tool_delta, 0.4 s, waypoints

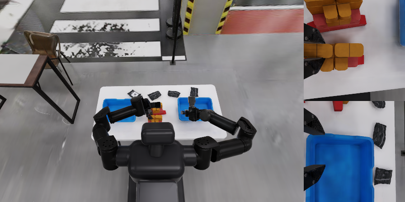R 267 1255 645, 0 86 51, 100 0 0, 60. L -33 1306 632, 26 96 -1, -3 0 -100, 25. Camera 1437, -2 86 52, 100 2 0

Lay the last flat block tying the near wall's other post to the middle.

R500500500500500500499 L500500501500500500513
